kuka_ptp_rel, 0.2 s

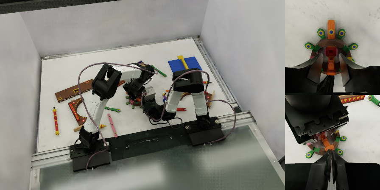R joints 76 107 26 52 62 28, 218 -27 39, 96 17 -23, 17 -99 -2, 0. L joints -53 122 90 -58 -25 -91, 273 11 31, 33 26 -91, 62 -78 0, 39. Camera -595 162 1148, 61 -14 -78, -22 -98 0

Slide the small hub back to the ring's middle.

R: PTP_REL {A1 -0.05, A2 0.01, A3 -0.01, A4 0.06, A5 -0.04, A6 -0.05}
L: PTP_REL {A1 0.47, A2 0.11, A3 -0.03, A4 0.41, A5 0.26, A6 1.80}
L: GRIP(38.9)
